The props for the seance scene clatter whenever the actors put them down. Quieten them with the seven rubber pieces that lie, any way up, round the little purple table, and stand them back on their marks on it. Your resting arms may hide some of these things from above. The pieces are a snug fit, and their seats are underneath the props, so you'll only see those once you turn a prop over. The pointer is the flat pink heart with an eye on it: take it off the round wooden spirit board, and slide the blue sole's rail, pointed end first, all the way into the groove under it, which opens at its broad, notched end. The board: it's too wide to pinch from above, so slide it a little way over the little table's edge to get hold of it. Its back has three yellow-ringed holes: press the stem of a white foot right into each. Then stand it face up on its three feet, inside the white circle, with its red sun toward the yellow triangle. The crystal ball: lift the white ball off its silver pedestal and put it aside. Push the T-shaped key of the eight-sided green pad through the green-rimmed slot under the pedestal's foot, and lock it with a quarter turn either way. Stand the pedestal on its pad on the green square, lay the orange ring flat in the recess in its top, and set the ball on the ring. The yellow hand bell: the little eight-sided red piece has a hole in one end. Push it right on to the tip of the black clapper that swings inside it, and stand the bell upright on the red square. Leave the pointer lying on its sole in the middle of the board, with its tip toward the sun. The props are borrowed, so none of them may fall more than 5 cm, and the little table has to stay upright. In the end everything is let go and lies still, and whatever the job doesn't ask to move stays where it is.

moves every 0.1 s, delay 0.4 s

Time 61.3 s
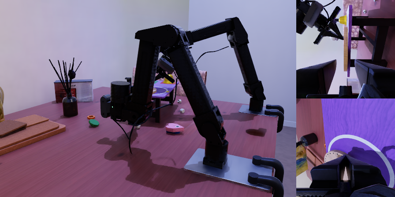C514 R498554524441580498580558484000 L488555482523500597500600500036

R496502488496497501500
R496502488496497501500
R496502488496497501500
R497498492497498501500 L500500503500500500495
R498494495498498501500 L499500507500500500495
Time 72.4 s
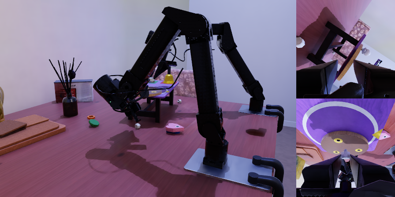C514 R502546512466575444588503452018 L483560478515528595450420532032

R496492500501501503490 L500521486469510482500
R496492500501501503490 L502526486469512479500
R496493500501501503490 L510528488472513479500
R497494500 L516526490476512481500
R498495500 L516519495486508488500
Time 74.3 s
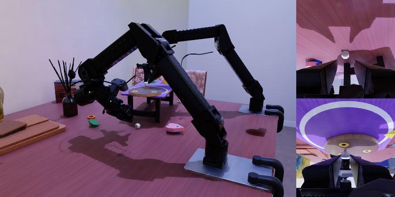C514 R497549511463570439585499448018 L481577471554574541440500580032

R501500503
R501500505
R501501505
R501503504
R501503501
R501504500
R501505500
R500505500
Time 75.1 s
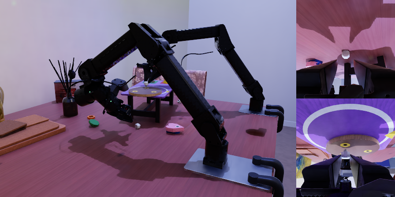C514 R497549512463570439585499447018 L482578471554574540440500580032

R500503501
R500503500
R500504500
R500506500
R500508501
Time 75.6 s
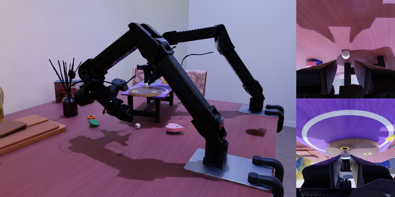C514 R498551512463571439585499447018 L482578471554574540440500580032

R501509501
R501511501
R501512501
R501513501
R501513501502501498490
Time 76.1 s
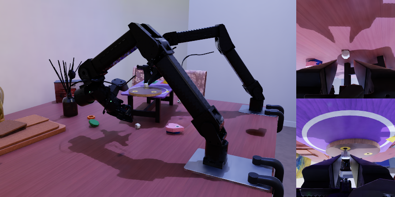C514 R497551512462569439585500447018 L482577471554574541440500580032

R501513501502501497490
R501510502502501497490
R502507502502501497490
R502507501502500497490
R501508502502500497490
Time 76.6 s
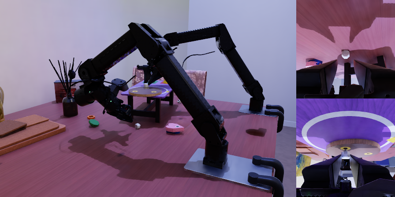C514 R497551512461568438585501448018 L482577471554574541440500580032

R502508502501500497490
R502508502
R502508502
R502508502
R502508501
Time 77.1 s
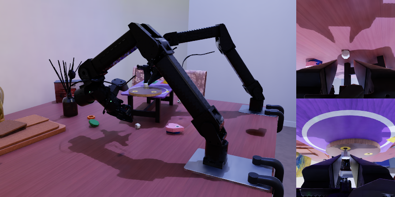C514 R497551512461569439585501447018 L482577471554574541440500580032

R501507502
R501506501
R501506501
R501505501
R501505501
R501505501
R501505501
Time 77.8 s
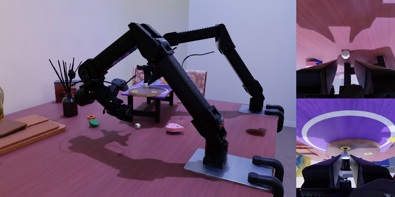C514 R497551512462568438585500448018 L482577471554574541440500580032

R501504501
R501504501
R501504501
R501504501
R501504501
R501505501
R501501502
R501497503
R502494503
R502492503
R501492503
R500492501
R498488499498500503490
R498488499498500504490
R498489499498499504490
